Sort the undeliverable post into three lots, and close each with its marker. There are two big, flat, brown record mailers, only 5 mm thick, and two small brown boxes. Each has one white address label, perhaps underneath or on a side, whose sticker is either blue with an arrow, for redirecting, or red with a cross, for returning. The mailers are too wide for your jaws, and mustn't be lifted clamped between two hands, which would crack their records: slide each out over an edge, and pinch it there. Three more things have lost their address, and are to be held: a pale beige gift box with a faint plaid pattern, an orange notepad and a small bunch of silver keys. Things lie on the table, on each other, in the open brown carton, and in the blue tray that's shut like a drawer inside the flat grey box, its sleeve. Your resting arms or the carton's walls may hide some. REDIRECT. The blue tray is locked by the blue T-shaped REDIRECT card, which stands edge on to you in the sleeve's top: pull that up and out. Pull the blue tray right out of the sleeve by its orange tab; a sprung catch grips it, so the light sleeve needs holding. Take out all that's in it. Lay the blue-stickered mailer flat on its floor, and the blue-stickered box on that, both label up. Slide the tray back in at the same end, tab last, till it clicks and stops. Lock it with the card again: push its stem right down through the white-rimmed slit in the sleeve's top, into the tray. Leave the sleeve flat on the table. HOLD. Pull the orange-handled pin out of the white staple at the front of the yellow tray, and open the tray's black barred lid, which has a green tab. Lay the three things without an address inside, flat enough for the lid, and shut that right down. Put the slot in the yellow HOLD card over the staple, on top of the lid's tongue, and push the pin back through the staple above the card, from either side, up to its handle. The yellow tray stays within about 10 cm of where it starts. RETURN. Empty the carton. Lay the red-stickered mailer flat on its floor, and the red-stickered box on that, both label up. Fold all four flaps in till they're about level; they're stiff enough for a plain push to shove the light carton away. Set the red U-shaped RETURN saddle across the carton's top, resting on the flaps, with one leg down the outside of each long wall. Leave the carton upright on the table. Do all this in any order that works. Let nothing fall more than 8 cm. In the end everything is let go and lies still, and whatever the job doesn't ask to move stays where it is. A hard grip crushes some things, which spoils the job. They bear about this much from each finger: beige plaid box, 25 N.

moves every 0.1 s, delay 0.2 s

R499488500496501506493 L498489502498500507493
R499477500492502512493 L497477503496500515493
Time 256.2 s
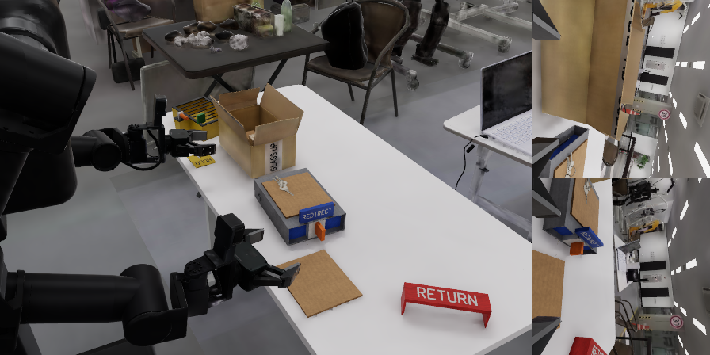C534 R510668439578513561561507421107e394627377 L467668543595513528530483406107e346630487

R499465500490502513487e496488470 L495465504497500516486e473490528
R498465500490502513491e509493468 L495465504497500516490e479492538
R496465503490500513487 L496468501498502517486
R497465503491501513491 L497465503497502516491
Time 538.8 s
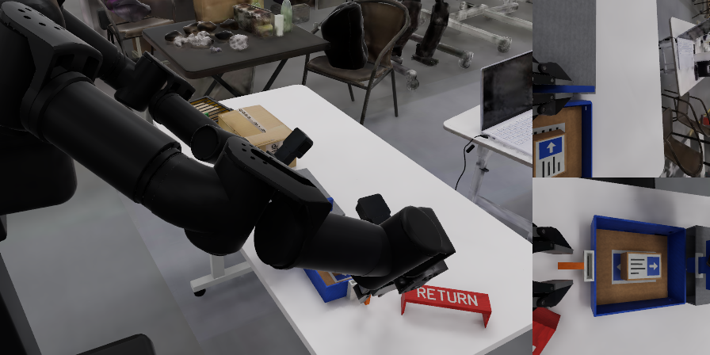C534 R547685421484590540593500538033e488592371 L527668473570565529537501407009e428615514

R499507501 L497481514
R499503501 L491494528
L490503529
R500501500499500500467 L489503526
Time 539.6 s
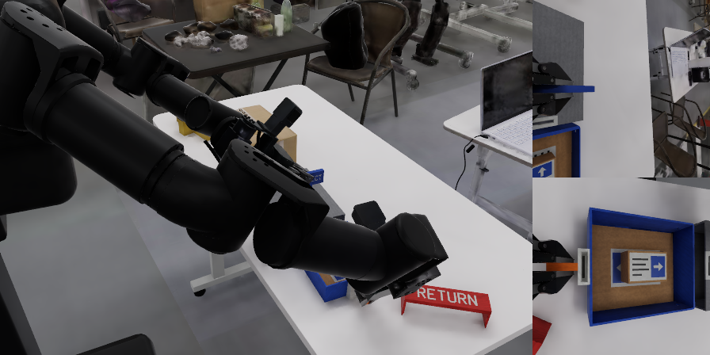C534 R546688422484591539593500538009e488594374 L521661490571564529537501407009e421613530

R500500500500500500492 L492502519
L493502515
L495502511
L497501507
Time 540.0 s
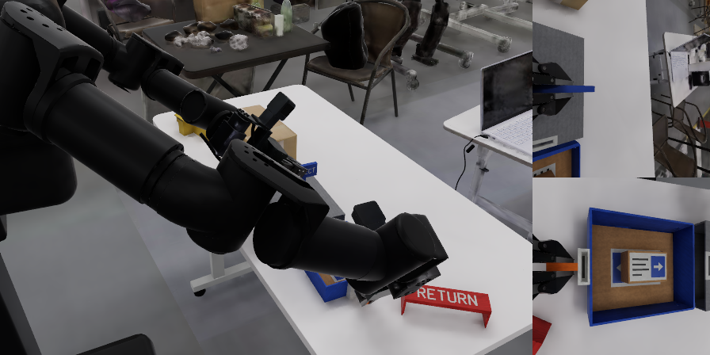C534 R546688422484591539593500538009e488594374 L519661497571564529537501407009e417612536

L498504502
L499507499
L499509500
L499508499
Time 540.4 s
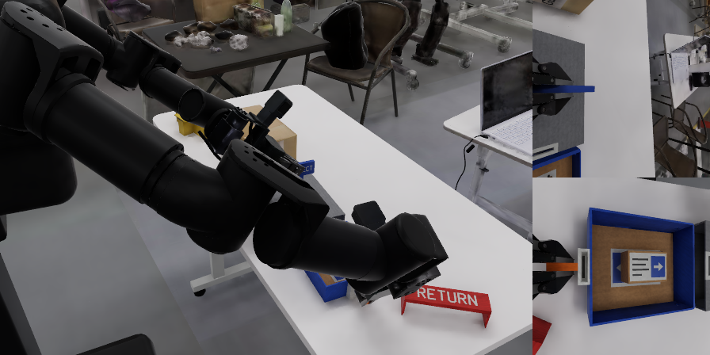C534 R546688422484591539593500538009e488594374 L518662499571564529537501407009e416612537

L499507498
L500507497
L500506498
L498505498
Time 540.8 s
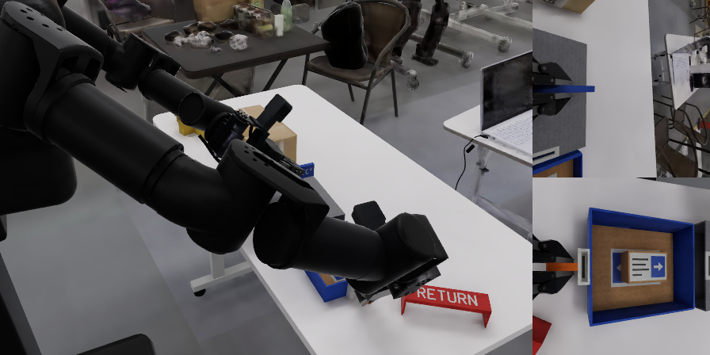C534 R546688422484591539593500538009e488594374 L518664499571564529537500407009e416613537

L497505498
L497505498
L497505498
L497505498
L497505498
L497505498
L497505498
L497505498
L497505498
L497505498
L497505498
R498499499 L497505498
R496497498500502500492 L497505498
R495498504 L497505498
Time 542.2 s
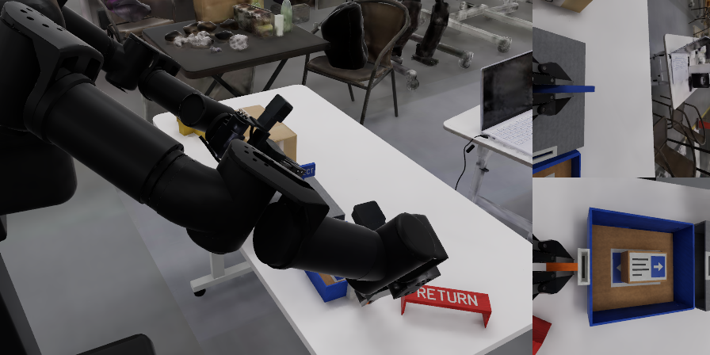C534 R546688422484591539593500538009e488594373 L519664499571564529537500407009e416613537

R495499510 L497505498
R495499514 L497505498
R496498512 L497505498
R495498513 L497505498
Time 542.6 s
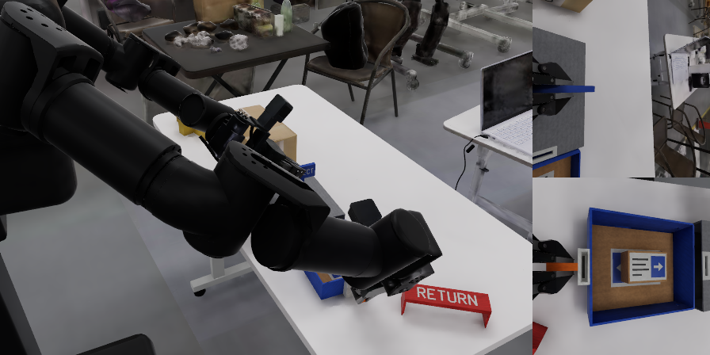C534 R544688424485591539593501536009e488593371 L519664499571564529537500407009e416613537

R495498515 L497505498
R491499524 L497505498
R488498532 L497505498
R490498525 L497505498
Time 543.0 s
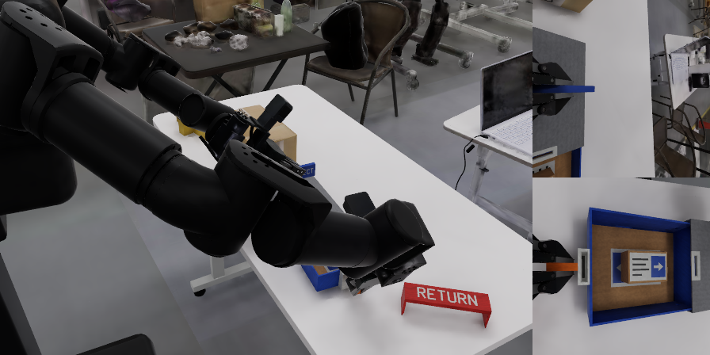C534 R542687430485591539594501535009e488592372 L519664499572564529537500407009e416613537

R490498525 L497505498
R489499529 L498505498
R490499527 L497505498
R489499527 L497505499
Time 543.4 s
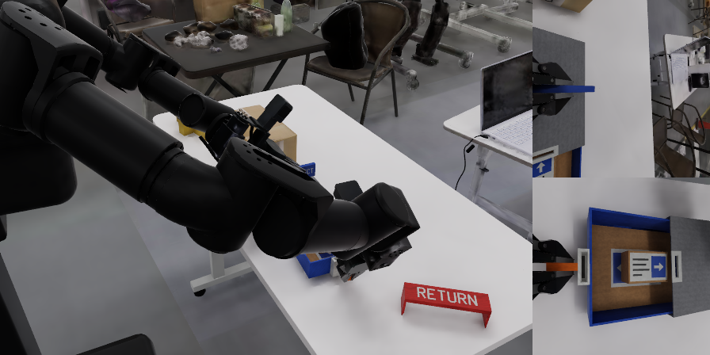C534 R538687441485591538594501535009e489593374 L519664499572563529537500407009e416613537

R488499531 L497505499
R490498527 L497504498
R489498528e499507511 L497505498
R490499527e499508512 L497505498
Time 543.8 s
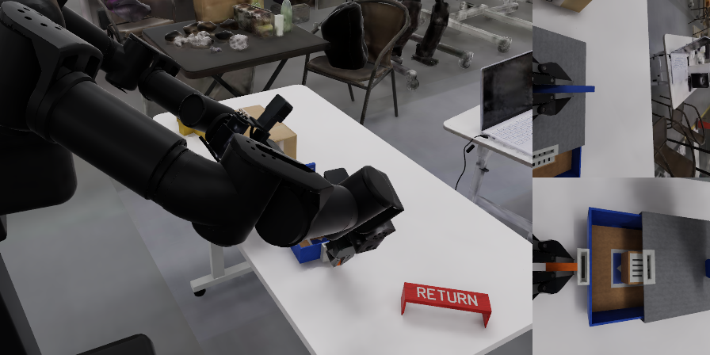C534 R534687452485591539593500536009e489594378 L519664499572563529537500407009e416613536

R489499526 L497505499
R493499519 L497505499
R494499517 L497504498
R495499513 L497504498
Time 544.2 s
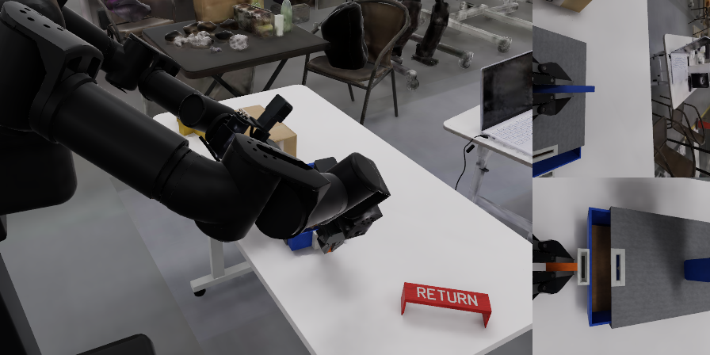C534 R531687459485591539593500536009e489596382 L519664499572563529537500407009e416613536

R495499510 L497505498
R496499511 L497505498
R495499513 L497505499
R497500508 L497505499
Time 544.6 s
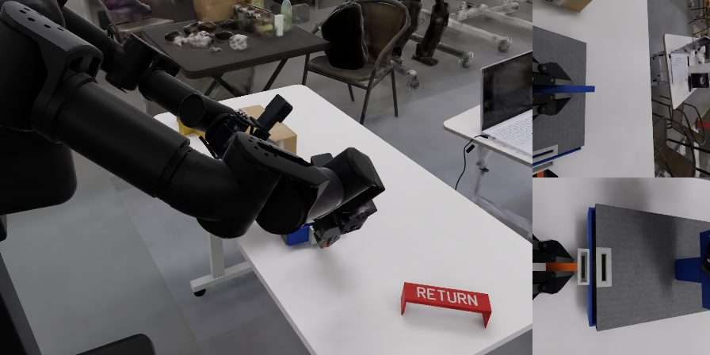C534 R529687464485591539593500536009e489596384 L519664499572563529537500407009e416613536

R497500506 L497505499
R497499507 L497504498
R497499509 L497504498
R496500510 L497505498
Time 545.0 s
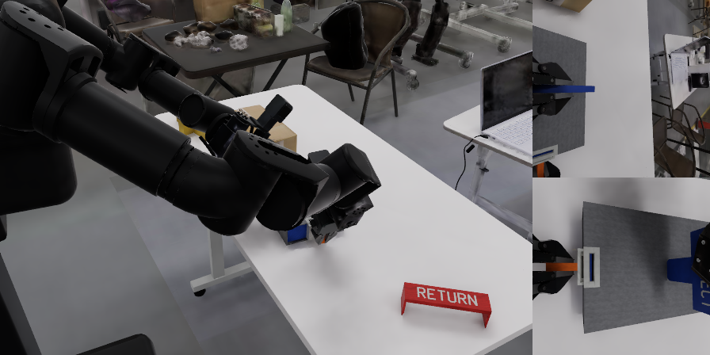C534 R529687466485591539593500536009e490596386 L519664499572563529537500407009e416613536

R496500509 L497505499
R498499505 L497505499
R498499505 L497504498
R498500505 L497504498
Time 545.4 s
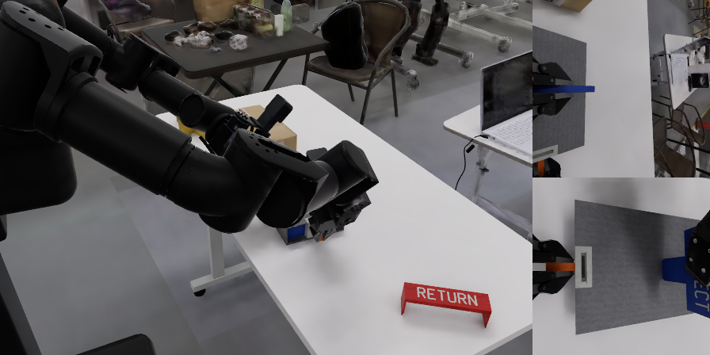C534 R528687468485591538593501536009e490597387 L519664499572563529537500407009e416613536

R498500505 L497505498
R497500504 L497505498
R497499504 L497504498
R497499504 L497504498
R497500504 L497505498
R498500504 L497505498
R498500504 L497504498
R498500504 L497504498
R498500504 L497505498
R498500504 L497505498
R498500503500499500524 L497504498
R497500503500499500524 L497504498
R498499502500500500519 L497505498
R500500500500500500506 L497505498
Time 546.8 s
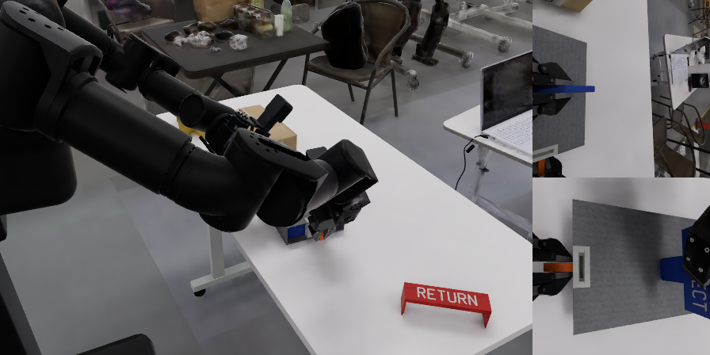C534 R527687469485591539593500536027e490597388 L519664499572563529537500407009e416613536

L497504498
L497504498
L497505498
L497505498
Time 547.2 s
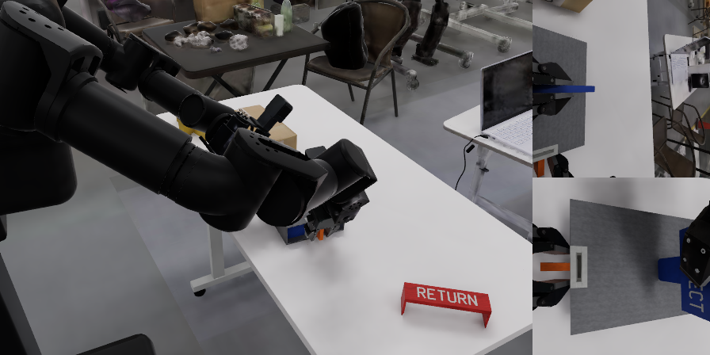C534 R528687470485591539593500536032e490596387 L519664499572563529537500407009e416613537

R502486493 L497500498
R504473488 L497495498
R509465485 L498491499
R507477491 L501492501
R508477490501502499500 L508493490
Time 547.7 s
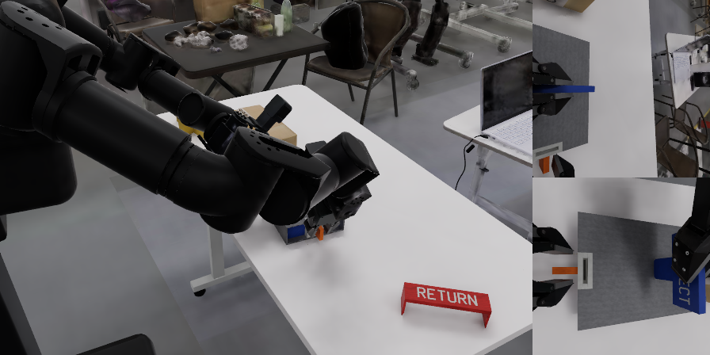C534 R528679466484591538593501537032e491593382 L517664498570565528536501407009e416613536

R507472486501504500500 L512494479
R510472485501504499500 L512493477
R509480489502509498500 L513494475500501499492
R508486489504515497500 L515494470
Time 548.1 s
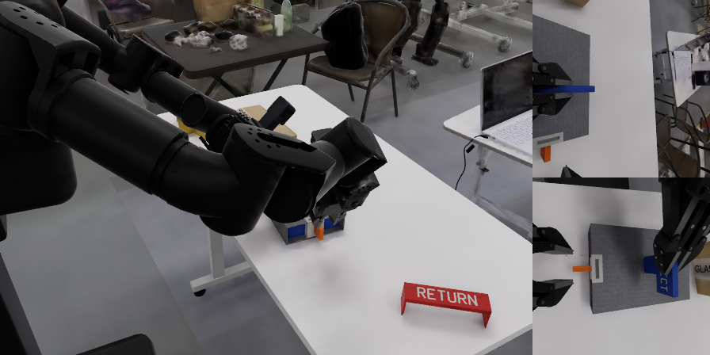C534 R530670461486591540594500533032e491589375 L519663491570565528536501407009e419613532

R505493491503511498500 L511494478
R504494490502511498500 L511494478500501498492
R506491490504515497500 L514495474
R506493491503511498500 L510494477
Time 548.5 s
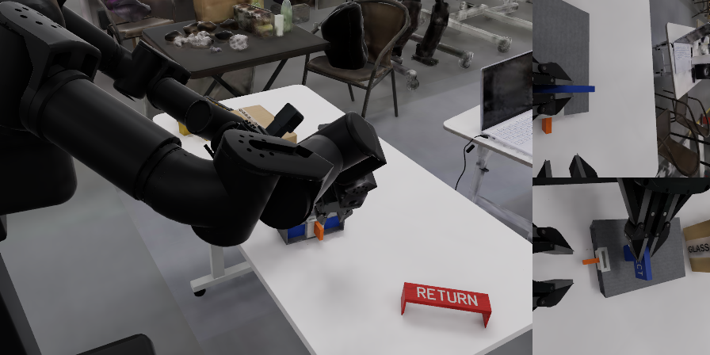C534 R532666458496589545599496516032e489587368 L523662483571565528536501407009e424614525

R506494489502511499500 L507497489
R507491489504516498500 L506501495
R509489485504519497500e486507481 L505499494
R508489485504518497500e486508482 L503498497
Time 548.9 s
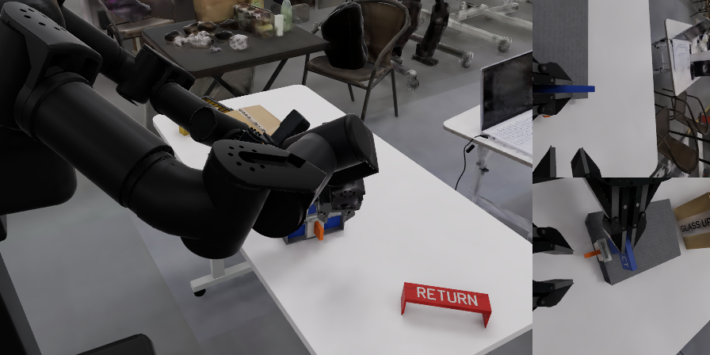C534 R535662455508586550600493496032e486588362 L526663476571565527535501406009e427614519

R507489486505518497500 L502497500
R508490484504519497500 L502497500
R508490484504519497500 L502497500
R508490485504518497500 L502496500
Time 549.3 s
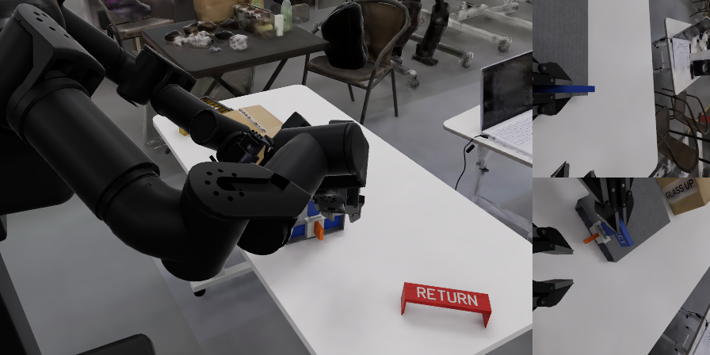C534 R538658450525583550594490469032e481590356 L526663475571565527535501406009e427614518

R508490484504518498500 L501497500
R508490484504519498500 L501498499
R508489484504519497500
R507490485504518497500
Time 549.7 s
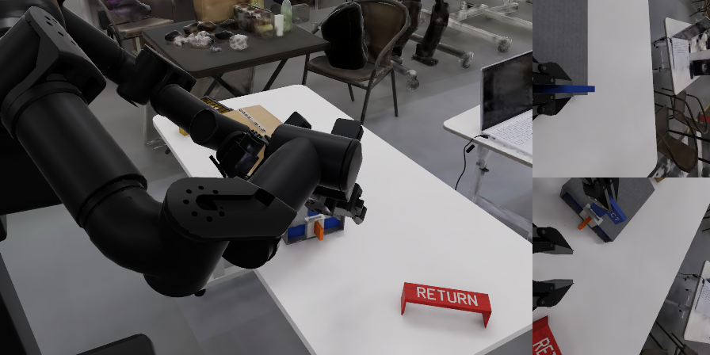C534 R541654444541578546582490444032e477591351 L526662475571564527535500406009e427614518

R508490484504518497500
R508489483504518497500 Le503495504
R509489482504518497500 Le503495504
R509489482504519497500e489507494
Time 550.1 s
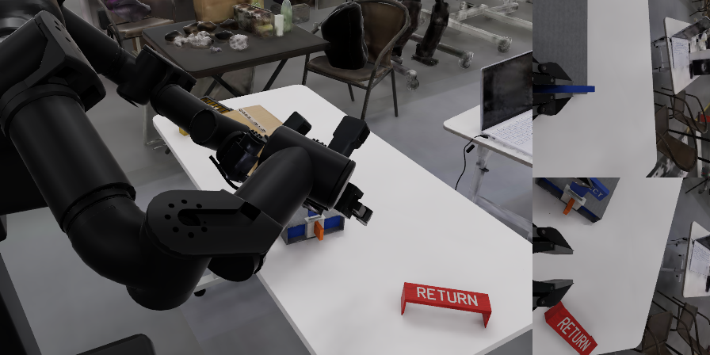C534 R544649439556573538564491424032e473592348 L527662474572564527535499407009e428613518

R507490484504519497500e490510497 L499501502
R505492488505518498500 L499501502
R504493489504516498500
R504493490503514498500
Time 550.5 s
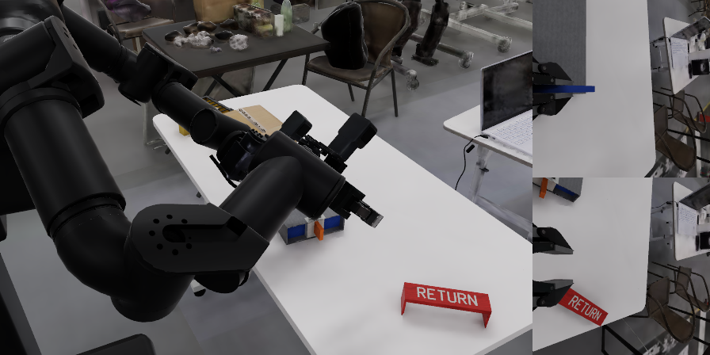C534 R548644432568569526541494409032e470595346 L527662475572564527535501406009e428612519

R503494492503512498500
R503496493503510499500
R503497493502508499500
R504495493501508499500
